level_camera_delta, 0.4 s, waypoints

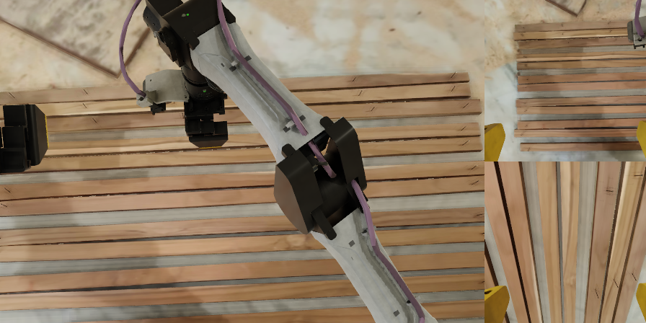R -56 771 359, 1 100 -2, -7 2 100, 93. L -279 504 208, -3 89 46, 100 1 5, 94. Camera 922, 0 94 33, 100 0 0

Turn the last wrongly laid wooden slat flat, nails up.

R503495504501502500501 L500500500
